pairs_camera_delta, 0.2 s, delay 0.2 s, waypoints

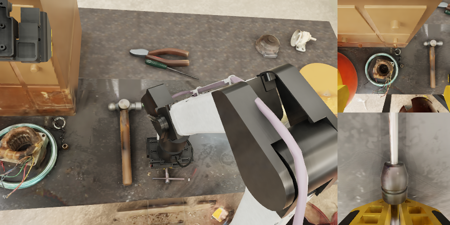R -8 124 721, -12 48 87, 99 -4 16, 7. L -229 -90 382, -18 1 98, 98 -2 18, 94. Camera 702, 14 -48 -87

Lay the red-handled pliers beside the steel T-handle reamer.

R: position x=+0 y=-1 z=+0 rotation rx=-0.2 ry=-0.1 rz=+0.0 grip=+17 | L: position x=+0 y=+0 z=+0
